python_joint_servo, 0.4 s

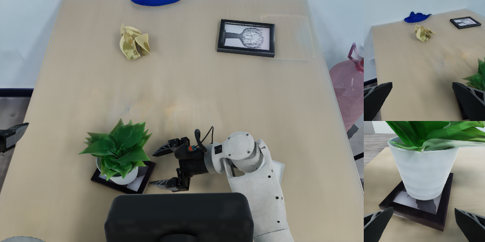R joints -87 -87 78 -93 -21 8 79, 337 76 40, 1 90 -43, 100 -1 0, 80. L joints 130 -41 -150 -122 -38 51 -49, 355 388 263, 73 -33 -59, -42 -91 -1, 80. Camera -6 -6 847, 53 2 -85, 1 -100 -1
right.servo_j([-1.519, -1.513, 1.365, -1.623, -0.369, 0.144, 1.372])
right.gripper.move(0.080)
left.servo_j([2.276, -0.715, -2.622, -2.126, -0.664, 0.896, -0.855])
left.gripper.move(0.080)

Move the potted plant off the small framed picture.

right.servo_j([-1.465, -1.648, 1.258, -1.464, -0.445, 0.117, 1.248])
